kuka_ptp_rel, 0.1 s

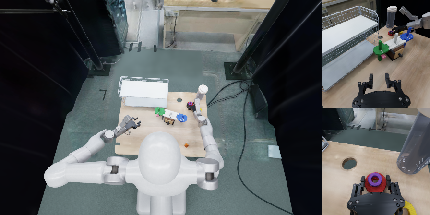R joints 21 23 -31 -49 31 2 7, 595 -252 31, 83 21 -51, 24 -97 0, 53. L joints 8 81 37 -116 -54 -7 -7, 364 195 216, 62 -63 -47, -71 -70 0, 31. Camera -17 -4 1415, 38 2 -92, 3 -100 -1

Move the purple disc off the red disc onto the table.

R: PTP_REL {A1 0.38, A2 -0.25, A3 -0.06, A4 0.71, A5 -0.06, A6 -0.20, A7 0.14}
R: GRIP(48.4)
L: GRIP(31.7)
